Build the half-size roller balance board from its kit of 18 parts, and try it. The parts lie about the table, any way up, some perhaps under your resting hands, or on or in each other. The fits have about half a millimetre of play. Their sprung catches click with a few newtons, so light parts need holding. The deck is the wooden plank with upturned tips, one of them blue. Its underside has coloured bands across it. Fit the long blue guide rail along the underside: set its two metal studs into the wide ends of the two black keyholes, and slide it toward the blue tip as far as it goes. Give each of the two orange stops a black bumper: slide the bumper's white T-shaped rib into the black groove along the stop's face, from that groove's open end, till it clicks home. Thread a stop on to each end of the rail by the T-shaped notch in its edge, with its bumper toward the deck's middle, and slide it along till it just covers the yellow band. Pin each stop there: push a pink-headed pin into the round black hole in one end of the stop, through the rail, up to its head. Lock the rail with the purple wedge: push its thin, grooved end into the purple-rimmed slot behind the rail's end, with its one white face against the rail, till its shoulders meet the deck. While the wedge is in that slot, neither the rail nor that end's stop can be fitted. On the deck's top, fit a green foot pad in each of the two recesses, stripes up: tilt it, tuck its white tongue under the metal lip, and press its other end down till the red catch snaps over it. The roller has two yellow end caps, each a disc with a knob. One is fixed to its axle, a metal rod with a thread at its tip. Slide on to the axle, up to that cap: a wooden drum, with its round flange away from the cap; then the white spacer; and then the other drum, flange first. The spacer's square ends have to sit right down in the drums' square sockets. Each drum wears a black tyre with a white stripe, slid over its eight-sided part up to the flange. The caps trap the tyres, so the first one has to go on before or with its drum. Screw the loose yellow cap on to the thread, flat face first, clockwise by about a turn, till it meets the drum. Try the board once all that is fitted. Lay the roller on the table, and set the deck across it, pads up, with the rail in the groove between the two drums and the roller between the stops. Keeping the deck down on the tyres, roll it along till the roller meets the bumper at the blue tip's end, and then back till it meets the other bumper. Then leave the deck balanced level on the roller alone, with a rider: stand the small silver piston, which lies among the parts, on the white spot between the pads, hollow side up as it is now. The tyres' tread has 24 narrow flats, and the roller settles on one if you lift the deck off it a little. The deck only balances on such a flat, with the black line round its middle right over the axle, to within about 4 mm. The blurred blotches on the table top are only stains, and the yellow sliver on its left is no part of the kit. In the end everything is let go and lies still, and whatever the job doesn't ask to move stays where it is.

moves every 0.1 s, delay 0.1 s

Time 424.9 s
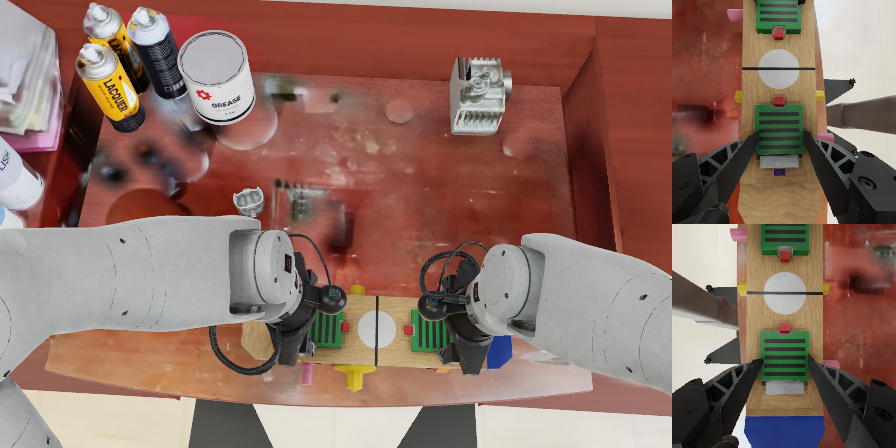C567 R540718302475597502504499600060e577589259 L497718303526597498496499400060e437593277

R508501498 L507503500
R507501498 L506503500
R506501498 L505503500
R505500498 L505503500
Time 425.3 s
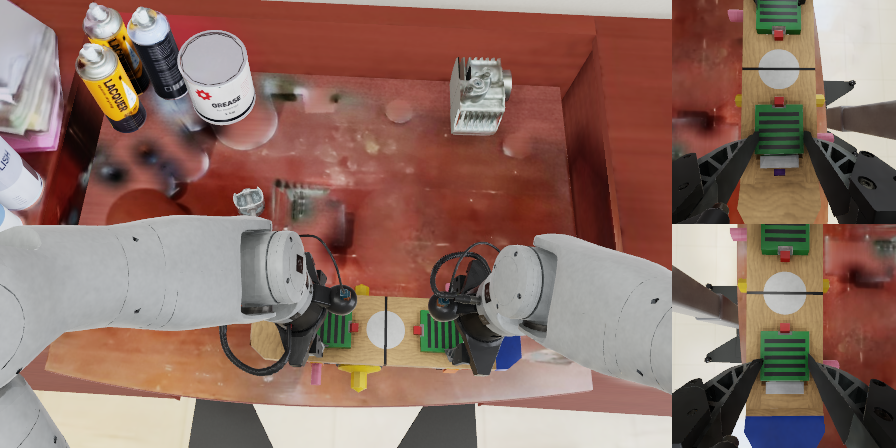C567 R543718301476597502504499600060e578589258 L500718303526596498496500400060e439593278

R505500498 L504503500
R504500498 L504503500
R504501498 L504503500
R504501498 L503503500
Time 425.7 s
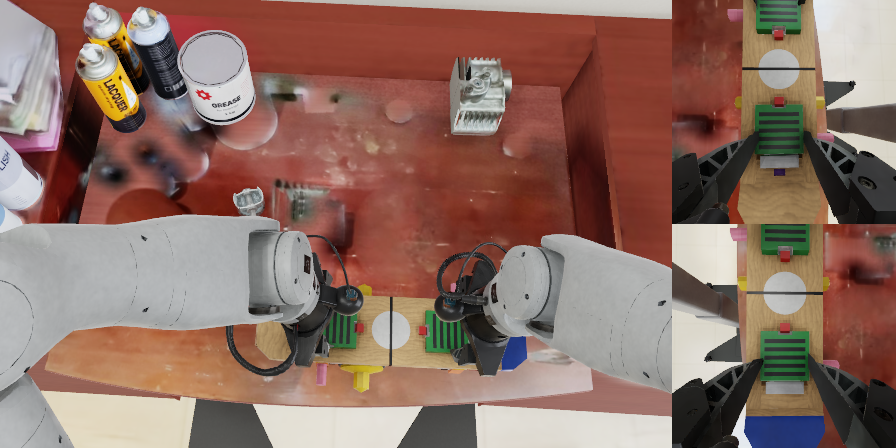C567 R545718301476597502504499600060e579589257 L502718303526597498496500400060e440593278

R503500498 L503503500
R503500498 L502503500
R503501498 L502503500
R503501498 L502503500
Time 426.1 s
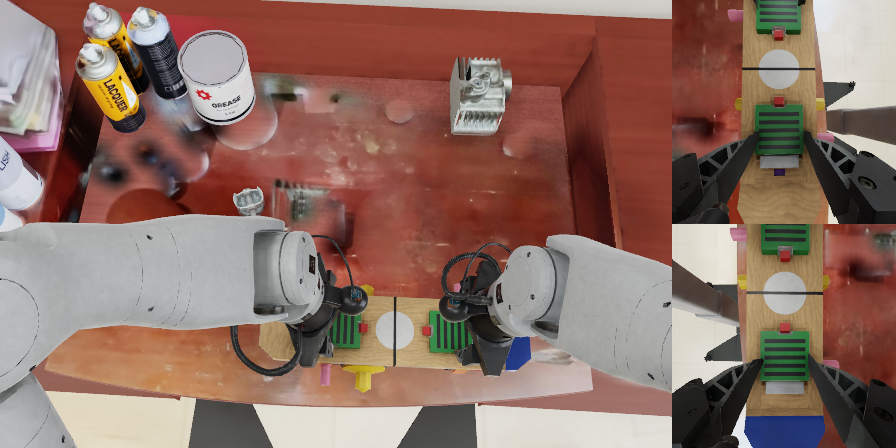C567 R546718301476597502504499600060e579589257 L503717303526596498496500400060e441594279

R503501498 L502503500
R503500498 L502503500
R503500498 L502503500
R503500498 L502503500
